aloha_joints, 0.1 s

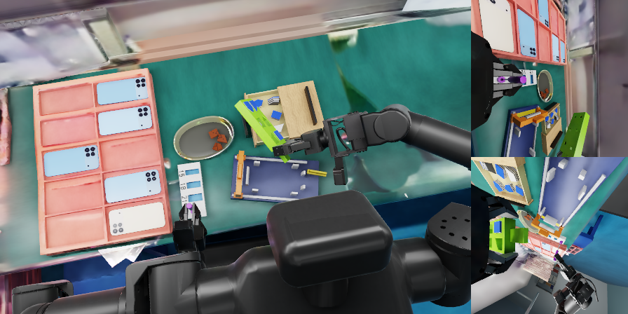R joints -50 -60 74 -111 66 -35 -3, 329 -42 194, 6 87 -49, -36 48 80, 76. L joints 3 77 -83 -131 35 -27 66, 205 230 131, 85 -6 -52, -7 -100 -1, 15. Camera 65 122 1175, 25 -4 -97, -14 -99 0
[0.051, 1.349, -1.448, -2.287, 0.609, -0.470, 1.154, 0.14, -0.866, -1.042, 1.288, -1.945, 1.146, -0.619, -0.054, 0.71]

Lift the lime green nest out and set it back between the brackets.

[0.060, 1.343, -1.442, -2.285, 0.605, -0.467, 1.153, 0.00, -0.893, -1.124, 1.291, -2.090, 1.383, -0.634, -0.055, 0.59]
